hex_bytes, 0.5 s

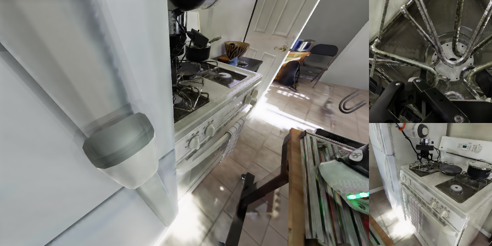R -37 218 437, 0 100 0, 4 0 -100, 69. Camera 276, 2 70 72, 100 -2 0

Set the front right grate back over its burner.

8267FA59F800800800AE6
